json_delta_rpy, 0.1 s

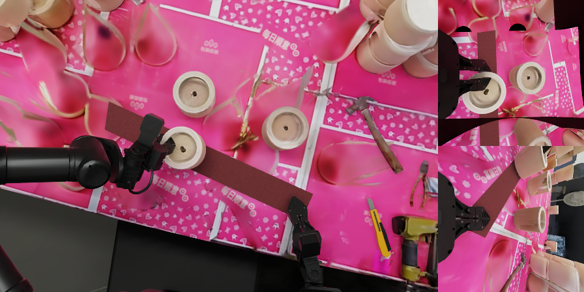R 286 -318 21, 74 26 -62, 34 -94 1, 0. L 405 98 124, 30 -10 -95, -28 -96 1, 18. Camera 364 -69 1352, 4 1 -100, 17 -99 0

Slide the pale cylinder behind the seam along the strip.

{"left": {"position": {"x": 1.0, "y": 4.1, "z": 0.6}, "rotation": {"roll": 0.2, "pitch": 0.1, "yaw": 0.0}, "grip": 0.00}}
